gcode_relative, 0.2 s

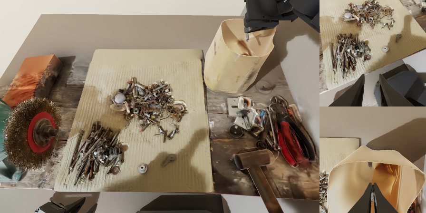R 718 -125 203, 33 0 -94, 2 -100 0, 3. L 317 242 137, 64 -28 -72, -41 -91 0, 23. Camera 355 109 507, 42 -2 -91, 0 -100 1

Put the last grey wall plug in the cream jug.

T1 G91 G1 X3.1 Y1.6 Z-17.6 A0.0 B-2.6 C-0.1 S0.0
T2 G91 G1 X0.0 Y0.0 Z0.0 A0.0 B0.0 C0.0 S23.6
